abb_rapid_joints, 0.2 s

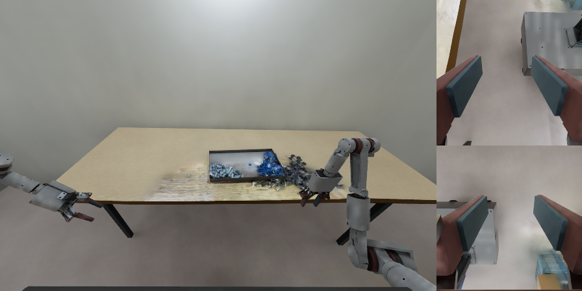R joints 135 -74 -87 -99 17 144 -1, 486 -398 93, 1 0 -100, 1 -100 0, 49. L joints -46 2 63 -100 -132 70 92, 446 512 89, 0 -66 -75, -100 -1 1, 51. Torso joints 634. Base. Head 0 36. Camera 109 0 679, 81 0 -59, 0 -100 0
T_ROB_R: MoveAbsJ [135.5,-73.6,-87.3,-98.6,16.8,144.0,-0.6], vmax, fine, tool0;
T_ROB_R: g_MoveTo 48.7;
T_ROB_L: MoveAbsJ [-46.2,1.8,63.3,-100.3,-132.0,69.5,92.5], vmax, fine, tool0;
T_ROB_L: g_MoveTo 51.4;
Set_torso [633.6];
Set_base [0.0,0.0,0.0];
Set_head [0.0,36.0];

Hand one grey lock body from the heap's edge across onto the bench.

T_ROB_R: g_MoveTo 48.1;
T_ROB_L: g_MoveTo 50.2;
Set_base [6.0,0.0,0.0];
Set_head [0.0,35.9];
